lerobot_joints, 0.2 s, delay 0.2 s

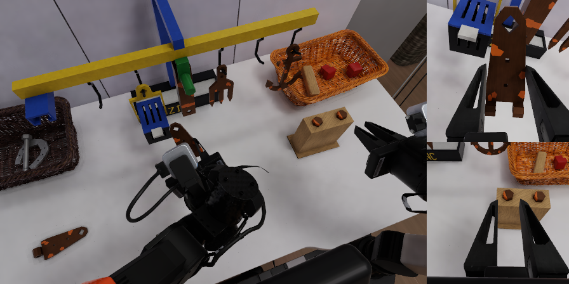R joints 43 54 -53 28 -39 21, 218 -282 245, 91 0 -42, -1 -100 0, 20. L joints -65 107 -68 -10 61 -42, 321 20 185, 95 0 -30, 8 -96 26, 37. Camera 89 50 655, 43 -16 -89, -34 -94 0
{"right_j1.pos": 43.0, "right_j2.pos": 54.4, "right_j3.pos": -52.6, "right_j4.pos": 28.2, "right_j5.pos": -38.9, "right_j6.pos": 20.5, "right_grip.pos": 21, "left_j1.pos": -65.2, "left_j2.pos": 106.5, "left_j3.pos": -68.4, "left_j4.pos": -10.1, "left_j5.pos": 61.1, "left_j6.pos": -41.6, "left_grip.pos": 38}

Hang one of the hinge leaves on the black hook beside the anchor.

{"right_j1.pos": 43.0, "right_j2.pos": 54.4, "right_j3.pos": -52.6, "right_j4.pos": 28.3, "right_j5.pos": -38.9, "right_j6.pos": 20.5, "right_grip.pos": 21, "left_j1.pos": -68.2, "left_j2.pos": 119.7, "left_j3.pos": -82.1, "left_j4.pos": -33.1, "left_j5.pos": 57.3, "left_j6.pos": -8.5, "left_grip.pos": 0}
